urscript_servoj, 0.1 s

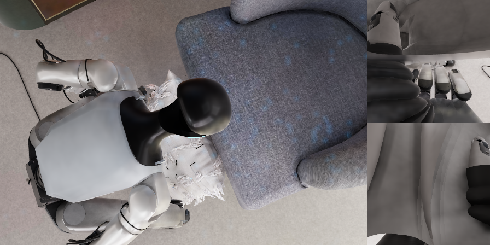R joints 9 -24 11 20 40 -4 5, -100 -138 341, 44 81 -40, 8 40 91, 84, tips -18 -50 141, -18 -158 133, 4 -85 87, 19 -87 83, 34 -91 75. L joints 8 25 -4 16 -41 -4 -10, -57 216 378, 48 -77 -43, 0 49 -87, 84, tips -24 56 135, -23 162 131, 0 94 84, 15 96 80, 30 99 73. Camera 46 -197 1622, 7 22 -97, 95 -31 0
servoj([0.1609, -0.4132, 0.1840, 0.3414, 0.6975, -0.0680, 0.0909]) # right
rq_move(0) # right
set_thumb([-0.018, -0.050, 0.141]) # right
set_index([-0.018, -0.158, 0.133]) # right
set_middle([0.004, -0.085, 0.087]) # right
set_ring([0.019, -0.087, 0.083]) # right
set_little([0.034, -0.091, 0.075]) # right
servoj([0.1470, 0.4358, -0.0771, 0.2792, -0.7216, -0.0652, -0.1759]) # left
rq_move(0) # left
set_thumb([-0.024, 0.056, 0.135]) # left
set_index([-0.023, 0.162, 0.131]) # left
set_middle([0.000, 0.094, 0.084]) # left
set_ring([0.015, 0.096, 0.080]) # left
set_little([0.030, 0.099, 0.073]) # left

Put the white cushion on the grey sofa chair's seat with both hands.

servoj([0.0667, -0.5979, 0.1700, 0.3601, 0.5986, -0.0529, 0.1211]) # right
servoj([0.0208, 0.5443, -0.0875, 0.4139, -0.5692, -0.1242, -0.1800]) # left
